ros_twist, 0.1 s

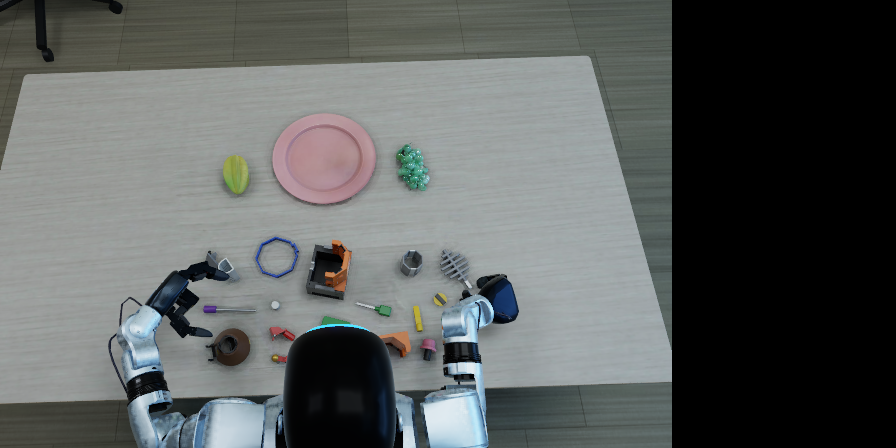R 266 -288 26, 62 35 -70, 48 -88 -1, 24, tips -51 68 119, -50 98 126, -62 41 42. L 226 229 141, -20 -86 -47, 98 -22 -1, 94, tips 13 30 132, 16 140 130, 45 43 58. Camera -10 0 1082, 38 0 -92, -4 -100 -1

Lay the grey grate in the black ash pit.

right_twist: {linear: {x: 0.022, y: 0.014, z: -0.031}, angular: {x: 0.00, y: 0.00, z: 0.00}}
right_gripper: {position: 0.019}
right_thumb: {thumb_x: 0.000, thumb_y: 0.000, thumb_z: 0.000}
right_index: {index_x: 0.000, index_y: 0.000, index_z: 0.000}
right_middle: {middle_x: 0.000, middle_y: 0.000, middle_z: 0.000}
left_twist: {linear: {x: 0.000, y: 0.000, z: 0.000}, angular: {x: 0.00, y: 0.00, z: 0.00}}
left_gripper: {position: 0.094}
left_thumb: {thumb_x: 0.000, thumb_y: 0.000, thumb_z: 0.000}
left_index: {index_x: 0.000, index_y: 0.000, index_z: 0.000}
left_middle: {middle_x: 0.000, middle_y: 0.000, middle_z: 0.000}
